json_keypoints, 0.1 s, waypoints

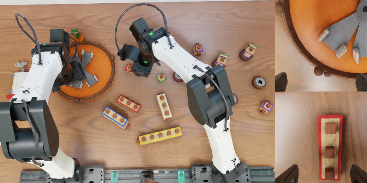R 404 23 56, 5 23 -97, 95 -33 -3, 57. L 332 284 96, 4 11 -99, 44 -89 -8, 76. Camera 23 33 887, 32 0 -95, -1 -100 0
{"right": {"points": [397.7, -5.0, 172.8, 367.0, 35.5, 57.4, 440.1, 10.3, 55.1]}, "left": {"points": [327.0, 270.8, 214.9, 353.2, 241.0, 91.9, 310.8, 326.6, 99.4]}}

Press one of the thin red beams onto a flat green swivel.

{"right": {"points": [401.0, -2.8, 179.4, 371.9, 37.4, 63.4, 445.4, 11.5, 62.1]}, "left": {"points": [304.0, 316.3, 224.1, 331.7, 281.2, 102.9, 294.0, 369.2, 106.7]}}
